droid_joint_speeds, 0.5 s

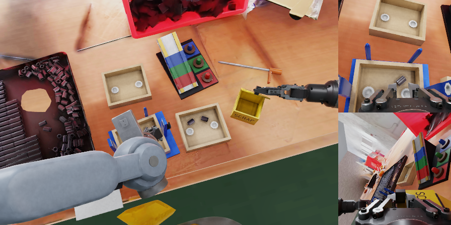R joints -5 18 -66 78 110 -14 -61, 466 -244 125, 38 91 -14, 42 -31 -86, 18. L joints 137 56 -80 -119 -155 -20 -51, 451 83 62, 45 -8 -89, 16 -97 17, 22. Camera 210 80 837, 34 -9 -94, -27 -96 0

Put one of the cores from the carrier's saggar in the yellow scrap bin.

[0.00, 0.03, 0.00, -0.07, 0.07, -0.12, -0.05, 1.00, 0.00, 0.00, 0.00, 0.00, 0.00, 0.00, 0.00, 0.77]
